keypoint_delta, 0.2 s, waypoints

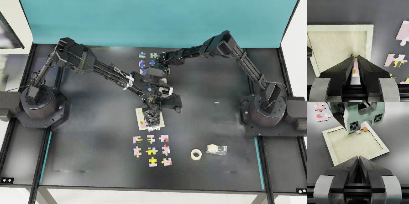R -6 1239 814, -24 41 -88, -97 -1 26, 0. L -6 1240 732, -2 100 1, 18 1 -98, 4. Camera 1254, 0 83 56, 100 0 0

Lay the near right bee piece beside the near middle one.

R502506501503505502503506502 L501488500507499502509500493
